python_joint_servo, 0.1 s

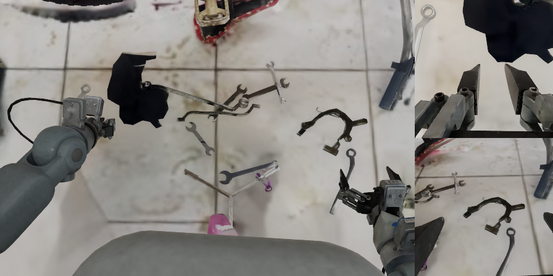R joints -116 65 41 118 24 -9 -4, 311 -314 236, 82 10 -56, 12 -99 0, 101. L joints 66 -42 2 -96 -67 33 -26, 421 292 102, 48 -7 -87, -5 -100 5, 26. Camera 103 15 1196, 25 2 -97, 7 -100 0
right.servo_j([-2.030, 1.130, 0.715, 2.060, 0.427, -0.159, -0.078])
right.gripper.move(0.101)
left.servo_j([1.144, -0.737, 0.027, -1.673, -1.169, 0.583, -0.452])
left.gripper.move(0.026)

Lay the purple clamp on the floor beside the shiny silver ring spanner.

right.servo_j([-2.042, 1.088, 0.800, 2.003, 0.485, -0.136, -0.143])
left.servo_j([1.139, -0.850, 0.065, -1.755, -1.276, 0.615, -0.693])
